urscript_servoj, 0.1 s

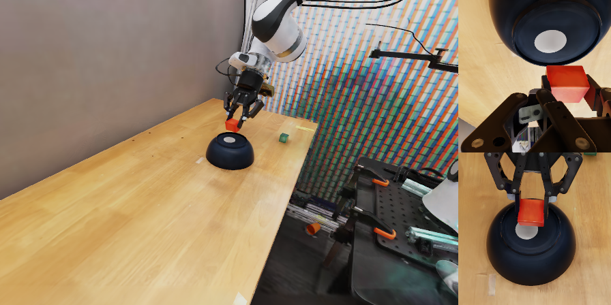R joints -36 36 34 -110 24 134 -115, 610 64 127, -1 59 -81, -100 1 2, 39. Camera 305 633 406, 41 -75 -52, -85 -52 9
servoj([-0.6307, 0.6219, 0.5906, -1.9270, 0.4211, 2.3318, -2.0024])
rq_move(142)

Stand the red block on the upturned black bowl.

servoj([-0.6338, 0.6507, 0.5889, -1.9022, 0.4202, 2.3280, -2.0159])
rq_move(255)
